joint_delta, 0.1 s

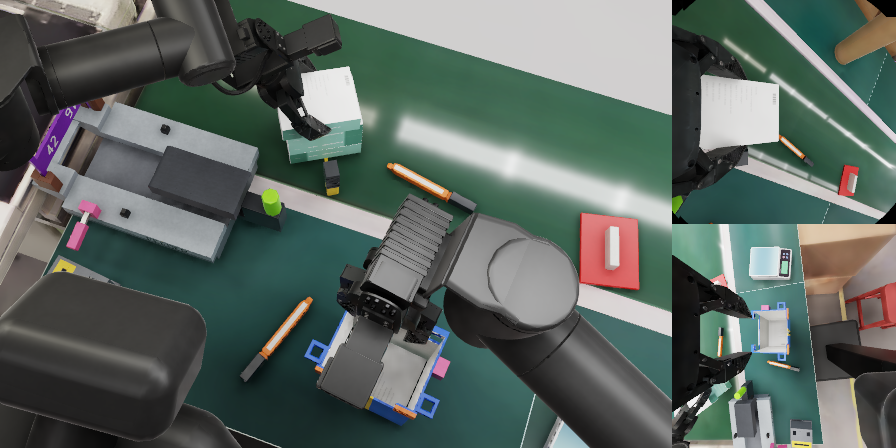R joints -115 -78 90 -141 -22 -18 99, 244 -202 358, 0 0 -100, 12 99 0, 62. L joints 95 163 88 -65 65 51 -20, 601 3 117, 24 -42 -87, -86 -50 1, 98. Camera 51 -217 1200, 32 11 -94, 34 -94 0

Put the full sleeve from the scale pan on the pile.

R500500500500500500500501 L503512496521491488490496
